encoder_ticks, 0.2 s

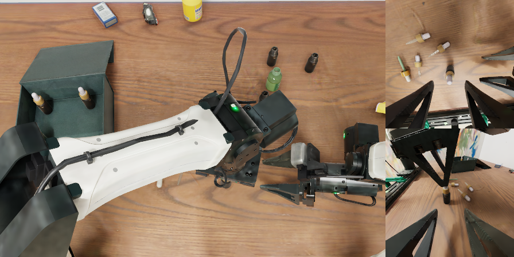R joints -7 106 29 -13 -75 -89, 225 -112 61, 12 96 -25, 99 -12 -1, 49. L joints -55 104 75 -55 -7 -44, 223 -29 97, 16 -2 -99, -19 -98 -1, 56. Camera 6 -4 711, 44 7 -90, 5 -100 -5
1970,3252,2375,1903,1191,1032,49,1428,3236,2906,1423,1969,1552,56

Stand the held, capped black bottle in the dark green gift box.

1970,3251,2375,1903,1191,1032,50,1428,3236,2906,1423,1969,1552,56
